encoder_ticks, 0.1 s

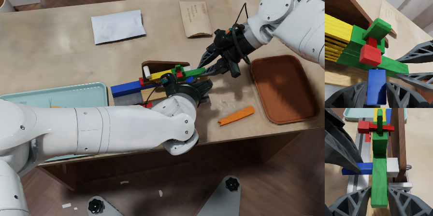R joints -6 -61 -31 -38 66 -17 72, 525 -135 118, -7 70 -71, 99 11 0, 18. L joints 13 -71 21 -99 -137 -37 41, 483 -92 116, 72 -35 -60, 10 -81 58, 21. Camera 87 43 824, 43 -6 -90, -14 -99 0
1980,1351,1701,1611,2795,1854,2862,18,2192,1240,2291,925,490,1629,2516,21

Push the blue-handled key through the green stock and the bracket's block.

1979,1350,1702,1612,2797,1854,2866,0,2315,1334,2222,914,494,1628,2312,0
